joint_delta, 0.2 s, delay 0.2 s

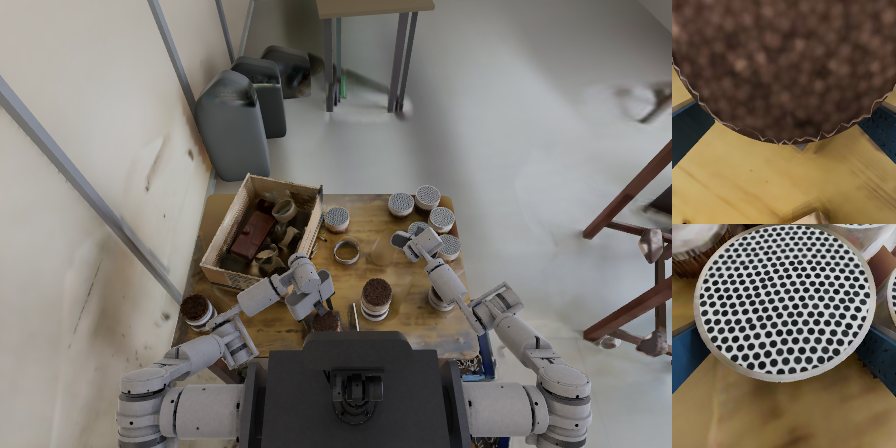R joints -47 91 57 -53 -13 65 58, 663 -280 62, 61 -26 -75, -40 -92 -1, 88. L joints -120 -102 149 -78 -32 100 74, 364 91 55, -15 -15 -98, -66 75 -1, 94. Camera -121 28 1362, 55 0 -84, -1 -100 -1

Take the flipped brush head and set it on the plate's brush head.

R510471533391604600446496 L470509463443470547477501
